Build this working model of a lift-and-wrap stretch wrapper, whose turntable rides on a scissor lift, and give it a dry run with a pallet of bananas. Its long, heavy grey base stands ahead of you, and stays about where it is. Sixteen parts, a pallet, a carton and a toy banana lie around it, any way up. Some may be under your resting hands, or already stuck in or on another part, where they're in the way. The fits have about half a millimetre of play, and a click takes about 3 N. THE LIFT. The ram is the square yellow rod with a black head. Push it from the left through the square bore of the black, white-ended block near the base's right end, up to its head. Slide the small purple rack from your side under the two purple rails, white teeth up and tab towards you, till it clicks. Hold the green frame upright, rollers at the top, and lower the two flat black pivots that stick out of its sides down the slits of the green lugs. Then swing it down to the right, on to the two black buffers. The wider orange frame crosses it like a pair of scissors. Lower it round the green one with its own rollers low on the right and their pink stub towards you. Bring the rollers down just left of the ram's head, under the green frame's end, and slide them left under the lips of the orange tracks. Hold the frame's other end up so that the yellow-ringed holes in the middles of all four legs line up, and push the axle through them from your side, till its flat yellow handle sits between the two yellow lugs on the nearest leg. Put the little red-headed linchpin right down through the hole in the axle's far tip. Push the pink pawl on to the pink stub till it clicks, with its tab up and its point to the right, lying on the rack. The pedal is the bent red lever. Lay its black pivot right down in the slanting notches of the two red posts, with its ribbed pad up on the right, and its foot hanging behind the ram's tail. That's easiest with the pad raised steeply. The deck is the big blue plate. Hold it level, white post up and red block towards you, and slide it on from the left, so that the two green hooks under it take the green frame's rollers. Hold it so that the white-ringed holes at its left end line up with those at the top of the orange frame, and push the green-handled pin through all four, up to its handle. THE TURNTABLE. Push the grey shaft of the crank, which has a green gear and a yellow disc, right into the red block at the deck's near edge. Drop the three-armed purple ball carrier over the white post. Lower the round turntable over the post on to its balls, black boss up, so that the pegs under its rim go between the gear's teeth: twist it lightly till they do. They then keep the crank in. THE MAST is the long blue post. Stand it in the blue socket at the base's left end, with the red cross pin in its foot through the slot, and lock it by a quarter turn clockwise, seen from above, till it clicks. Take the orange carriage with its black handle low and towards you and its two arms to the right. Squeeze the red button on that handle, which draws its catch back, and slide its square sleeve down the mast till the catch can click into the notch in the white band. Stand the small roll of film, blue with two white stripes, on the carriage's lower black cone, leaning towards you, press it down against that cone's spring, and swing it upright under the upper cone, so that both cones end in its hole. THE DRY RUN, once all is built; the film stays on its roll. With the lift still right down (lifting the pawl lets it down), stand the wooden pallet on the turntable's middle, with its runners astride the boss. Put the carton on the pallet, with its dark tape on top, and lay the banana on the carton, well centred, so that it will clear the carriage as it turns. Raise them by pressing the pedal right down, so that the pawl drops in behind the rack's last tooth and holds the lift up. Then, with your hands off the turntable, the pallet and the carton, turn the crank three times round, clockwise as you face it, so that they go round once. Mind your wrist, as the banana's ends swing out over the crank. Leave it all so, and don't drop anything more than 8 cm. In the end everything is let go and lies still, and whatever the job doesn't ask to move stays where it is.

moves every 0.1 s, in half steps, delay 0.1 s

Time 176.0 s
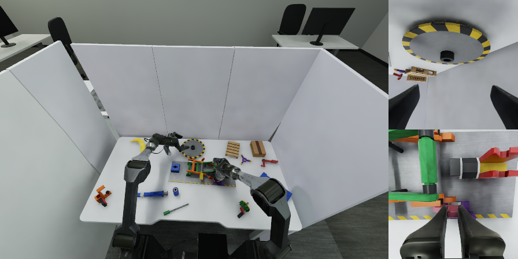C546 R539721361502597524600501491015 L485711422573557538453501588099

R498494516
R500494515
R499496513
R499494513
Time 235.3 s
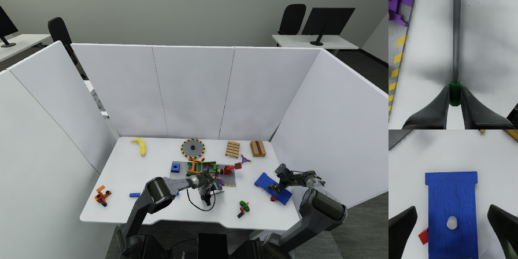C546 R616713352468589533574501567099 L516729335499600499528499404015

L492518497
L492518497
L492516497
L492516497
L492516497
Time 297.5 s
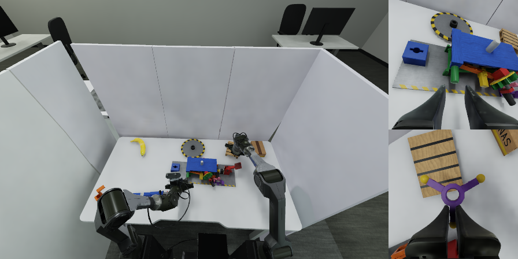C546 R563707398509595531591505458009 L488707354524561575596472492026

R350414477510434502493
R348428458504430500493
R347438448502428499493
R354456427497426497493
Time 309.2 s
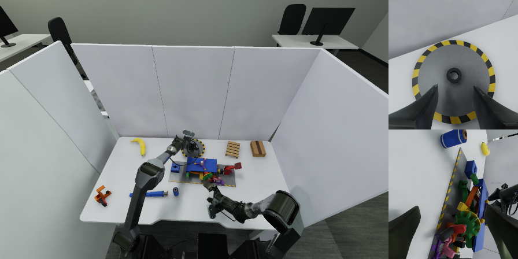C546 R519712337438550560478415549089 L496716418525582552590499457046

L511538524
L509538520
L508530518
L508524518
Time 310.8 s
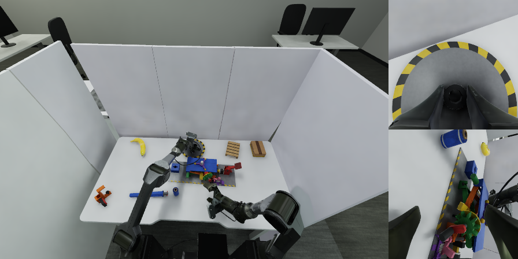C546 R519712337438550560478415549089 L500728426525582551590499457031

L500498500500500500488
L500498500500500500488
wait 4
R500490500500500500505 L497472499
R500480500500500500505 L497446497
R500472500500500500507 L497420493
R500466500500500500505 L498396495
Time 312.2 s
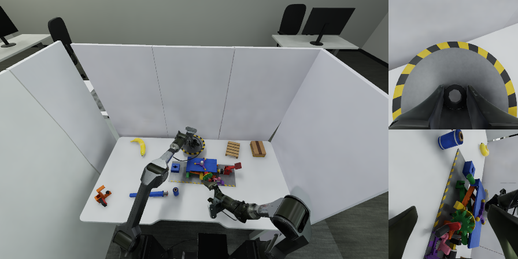C546 R519708337438552560477416549098 L499713424524583550590499457031

R496476506 L503408477
R496482506 L507406466504502498490
R496486506 L510412463
R496486506 L519436444501508497490
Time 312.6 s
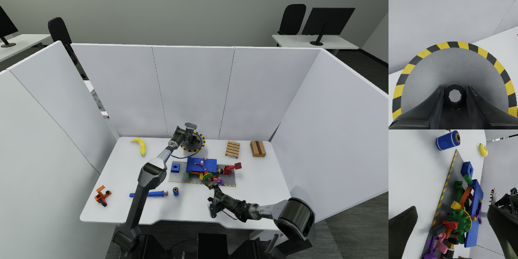C546 R519706337438552560477416549098 L500701420525583550590499456031

R496486506 L525460429501512497490
R496486506 L528476426502514499490
R497490503 L535482425505514496490
R499494503 L538482424506516495490
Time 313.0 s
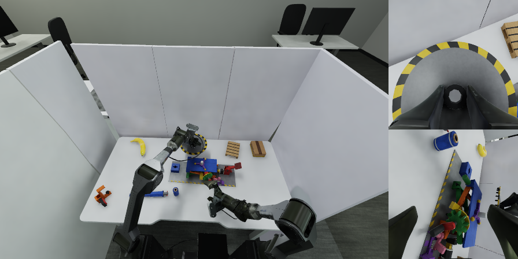C546 R519705337438551560478416549098 L502695409527584547588499452031

L539484426506516495490
L542484427506516495490
L541486425506516493490
L537486426506516493490
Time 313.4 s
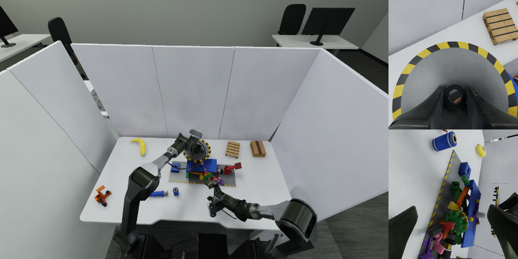C546 R519705337438551560478415549098 L508695396531584545583499444031

L527486453504512494490
L524490461505510496490
L522492466505508496490
L522496462505508496490
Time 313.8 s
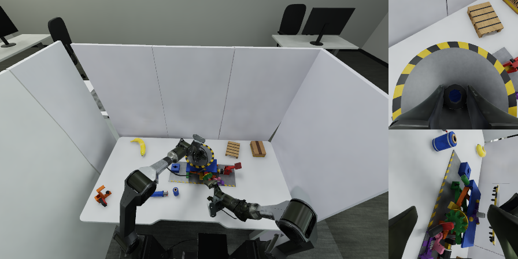C546 R519705337438551560478415549098 L511694387534584543579499439031

L520496467505508496490
L516494477505506496490
L512498488505502496490
L508500494506502495490
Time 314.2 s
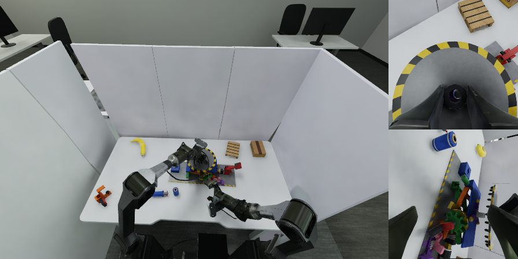C546 R519705337438551560478415549098 L514696381536584541577499436031

L505504498505500496490
L506506499505500496490
L507506501505500496490
L507506501505500496490
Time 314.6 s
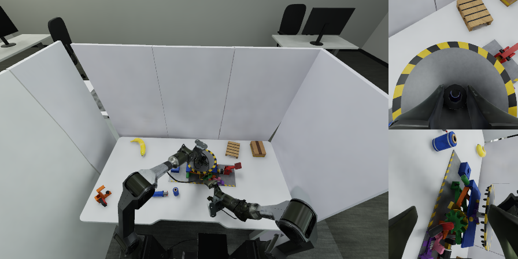C546 R519705337438551560478415549098 L514697380537583541576498436031

L505502502
L505500502
L505498502
L504498500
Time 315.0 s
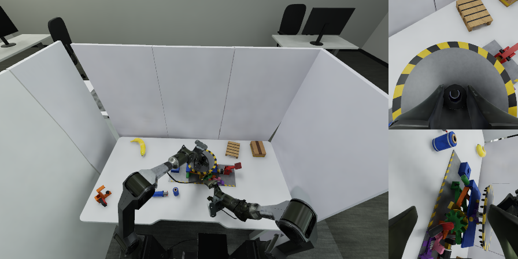C546 R519705337438551560478415549098 L515698380537583542576498436031

L503498501
hold
hold
L501496502
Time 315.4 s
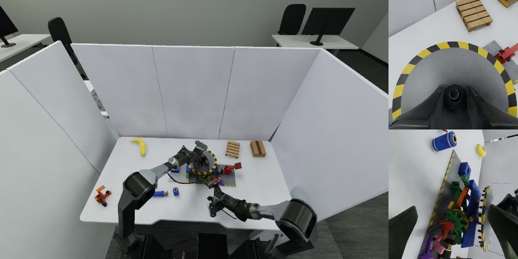C546 R519705337438551560478415549098 L515699380538582543576498436031

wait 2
L499500503
L497502503
L497506503
L497508503
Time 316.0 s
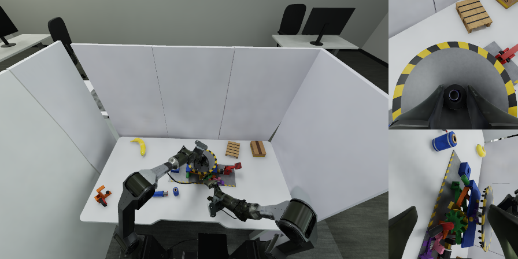C546 R519705337438551560478415549098 L515698380538582543576498436031

L497506503
L497506503
L496506502
L496506502
L496506502
L497504503
L497504503
L498504501
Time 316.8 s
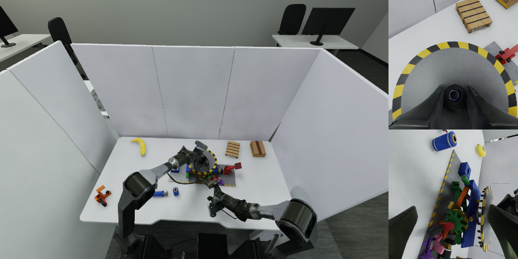C546 R519705337438551560478415549098 L515699380538582543576498435031

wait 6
L500504500
L500508500
L500512500
L500514500
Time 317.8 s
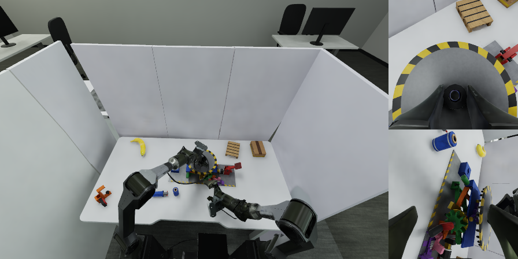C546 R519705337438551560478415549098 L515700380538582543576498435031

L500516500
L500518500
L501512502
L501512502
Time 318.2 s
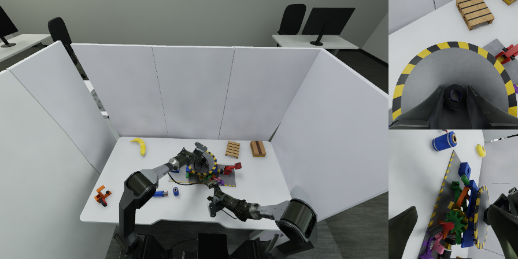C546 R519705337438551560478415549098 L515703380538582543576498435031

L500514500
L502510499
L502512499
L500512500
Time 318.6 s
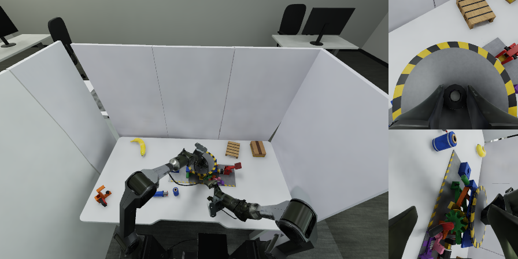C546 R519705337438551560478415549098 L515704380538582543576498435031

L500512500
L500512500
L500508500
hold
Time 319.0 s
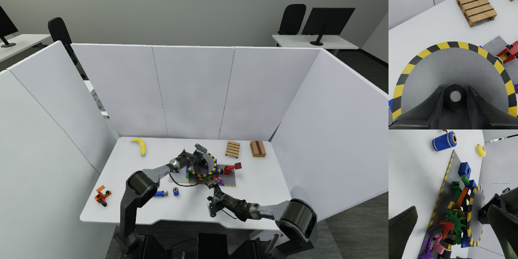C546 R519705337438551560478415549098 L515706380538582543576498435031

hold
hold
L500502500500500500514
L500500500500500500512
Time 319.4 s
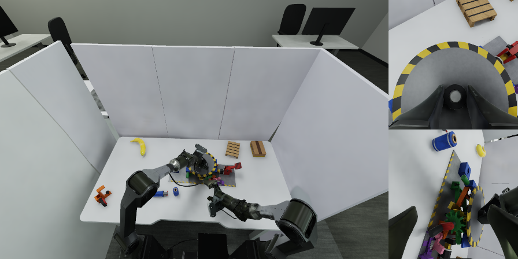C546 R519705337438551560478415549098 L515706381538582543576498435032

L500500500500500500508
hold
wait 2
L486480484498498501500
L472458471496498500500
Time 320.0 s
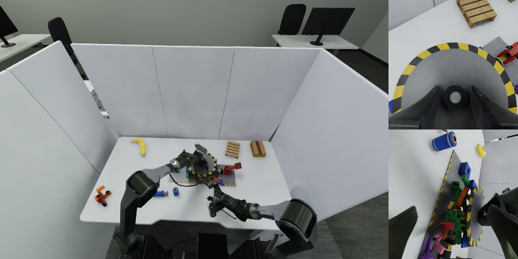C546 R519705337438551560478415549098 L515706381539581543576498435041

L437454456482480495500
L406458448470462487500
L383482443457442482500
L372500439450432481500
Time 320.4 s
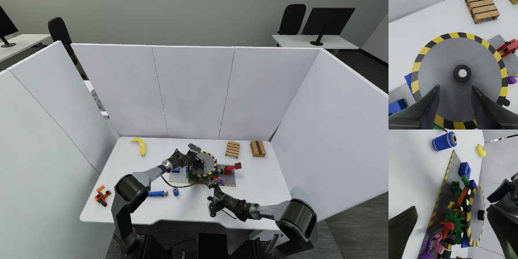C546 R519705337438551560478415549098 L505700375537584541583490446041

L374512438447426480500
L376516439447424480500
L385520440449424479500
L390522440451424478500
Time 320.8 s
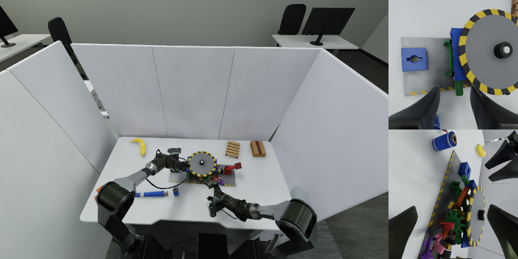C546 R519705337438551560478415549098 L483702366531590531595471489041

L395524442452424480500
L398526443452424480500
L405528444452424480500
L411530443453424479500
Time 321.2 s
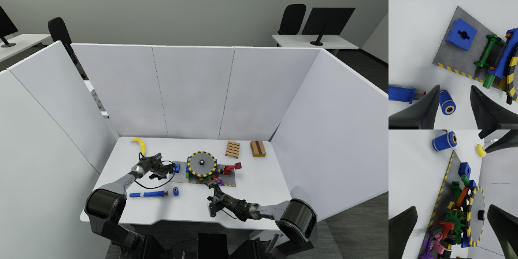C546 R519705337438551560478415549098 L462707357529594519583465544041

L418530445453424479500
L424528447454422477500
L429528449454424477500
L431532450454424475500
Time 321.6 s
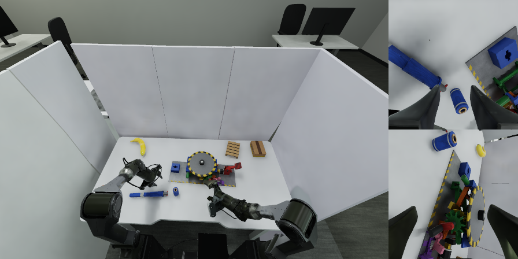C546 R519705337438551560478415549098 L448712350533594512550472582041

L437534452454426475500
L441536452453426473500
L459528457461440476500
L473520464469454479500
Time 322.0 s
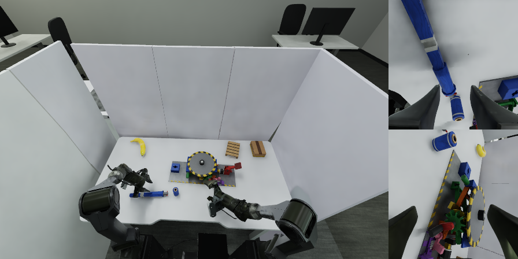C546 R519705337438551560478415549098 L437717345540592507513487598041

L491510475480474485500
L502504484489488490500
L508500488492496493500
L510500487493500494500
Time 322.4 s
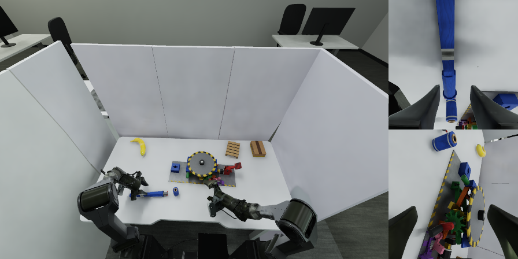C546 R519705337438551560478415549098 L434719343544590507497494600041

L510500487493500494500
L510500489493500494500
L509500490494500496500
L506500493
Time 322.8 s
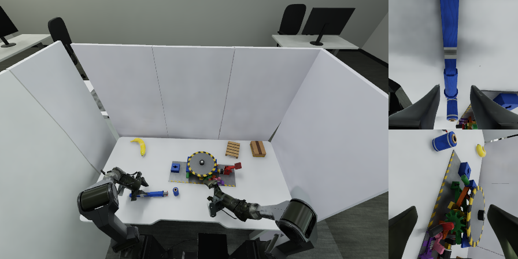C546 R519705337438551560478415549098 L434719342545589505496496600041

L503500497
hold
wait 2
L513520499
L523538498500502500500
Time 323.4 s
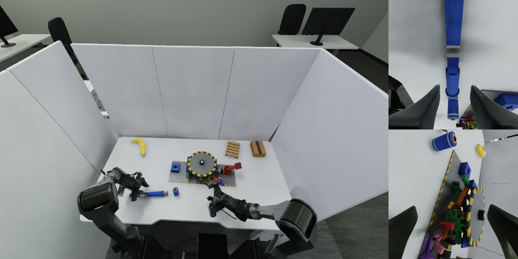C546 R519705337438551560478415549098 L435719341546589504496498600041

L522540501
L518538505
L515532509504502505500
L512530508504502505500
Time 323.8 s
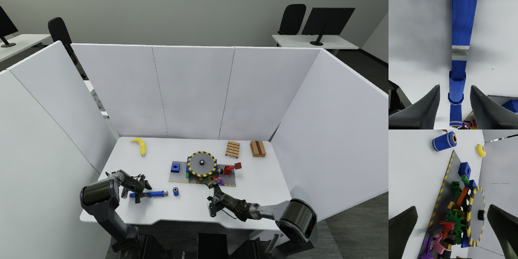C546 R519705337438551560478415549098 L439725340547588502496500600041

L510526507
L508522507
L506520508
L506518508
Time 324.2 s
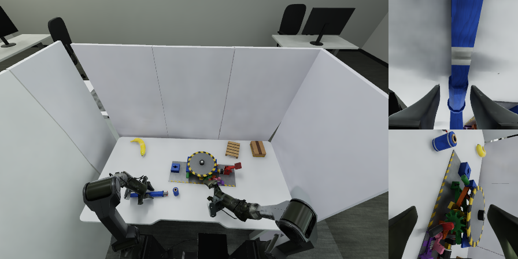C546 R519705337438551560478415549098 L441728340546589502496500600041

L505518506
L503516507
L501512506
L499508507
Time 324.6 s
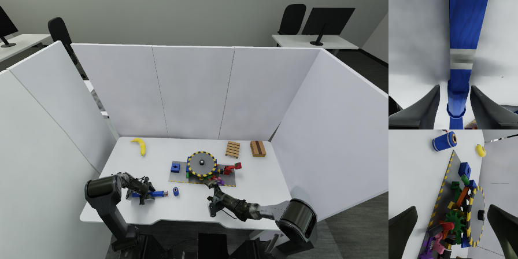C546 R519705337438551560478415549098 L442731340546589502496500600041

L498504505503502503473
L498502505503502503473
L498502505503502503484
L498502505503502503489
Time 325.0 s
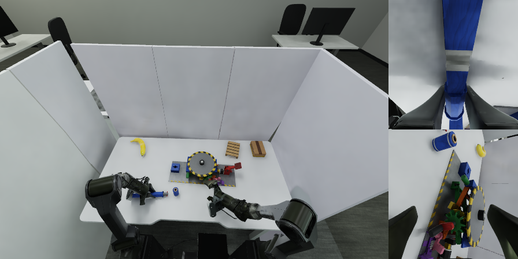C546 R519705337438551560478415549098 L443731340546589502496500600026

L497502503503500501489
L497502503503500501489
L497502503
L497502503
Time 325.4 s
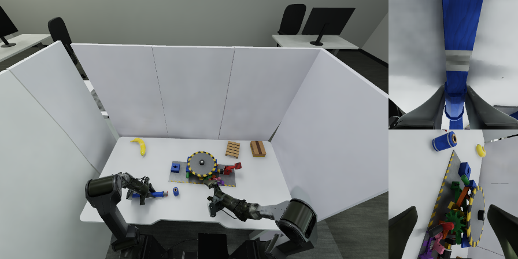C546 R519705337438551560478415549098 L443731340546589502497499600026

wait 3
L498476505503502503490
L499450507506504504490
L500440524526516515490
L504440538543528522490
L507444550557538529490
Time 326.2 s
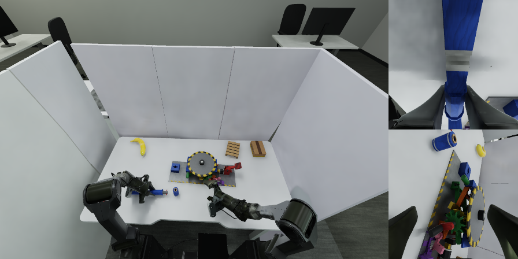C546 R519705337438551560478415549098 L443726342542590508501491600026

L505448555566544534490
L506444557570546539490
L508436558570544539490
L512432560569544541490
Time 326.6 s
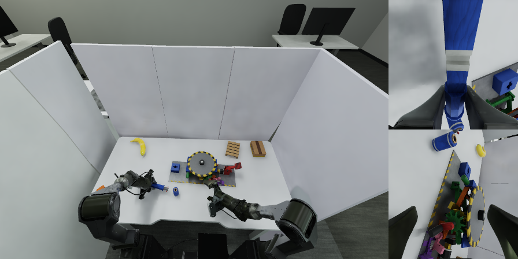C546 R519705337438551560478415549098 L445717352529590533534458584026

L517432563566544545490
L532428578569540546490
L547420591572534544490
L568414599577528545490
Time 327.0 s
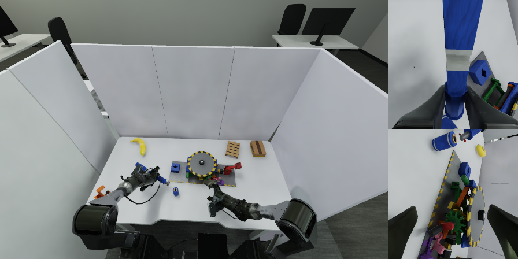C546 R519705337438551560478415549098 L450708362520579558564445554026

L584408600580526541490
L579422589571530547490
L570436574562534556490
L554458561550536568490
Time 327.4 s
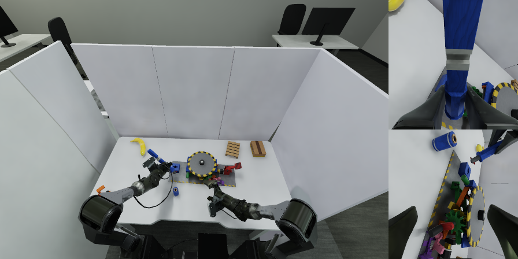C546 R519705337438551560478415549098 L462699374515560579582448524026

L544472555542534575490
L534484546534528572490
L530492542529524566490
L518506531521514543490
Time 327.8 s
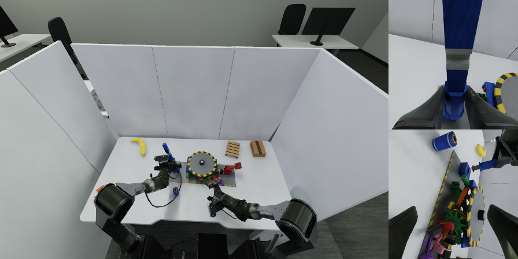C546 R519705337438551560478415549098 L469698381510549587599484497026

L512518523516508526490
L507508516510502509490
L508494512510502502490
L506484508507502497490
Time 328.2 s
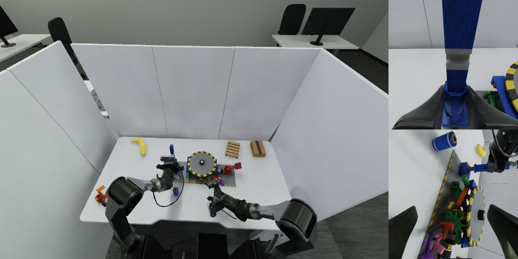C546 R519705337438551560478415549098 L470703383507546589600501492026

L506482508507502497490
L506484508505500498490
L503484507505500498490
L503486507
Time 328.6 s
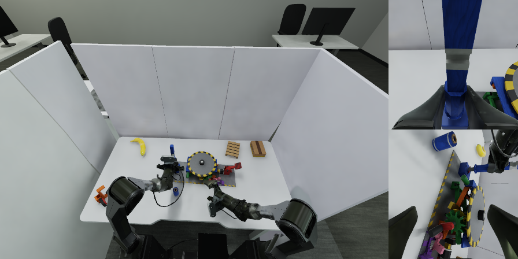C546 R519705337438551560478415549098 L471703383507545589600501491026

L505488506
L504490505
L502492504
L501496502
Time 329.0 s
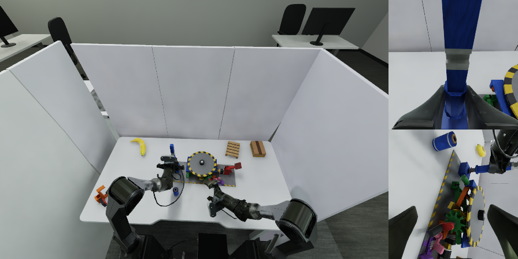C546 R519705337438551560478415549098 L471702384507544590600500492026

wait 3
L500504500500498500490
L500506500499496498490
L500510500
L498516501
L497520499
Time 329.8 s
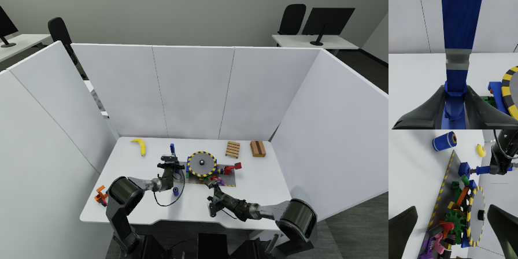C546 R519705337438551560478415549098 L472701385508543590600500492026

L497522499
L497524499
L499526498
L499526498
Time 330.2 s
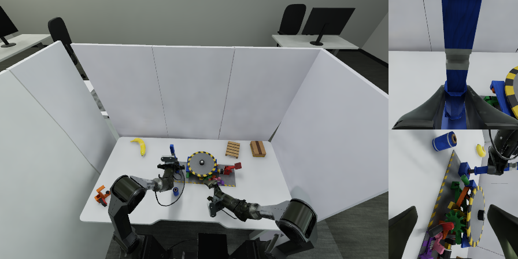C546 R519705337438551560478415549098 L471703385507542590600499493026

L497530497
L500500500500500500490
L500500500
L499504498
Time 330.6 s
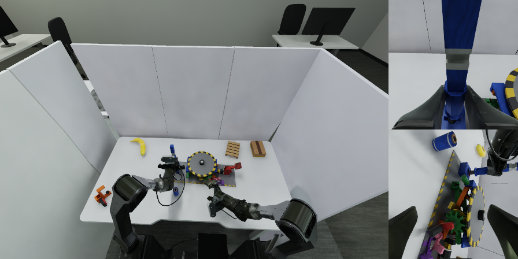C546 R519705337438551560478415549098 L472703386507540591600498493026

L499504498
L497504499
L497506497
L495504494
L494502492495498502490
L491502491495496502490
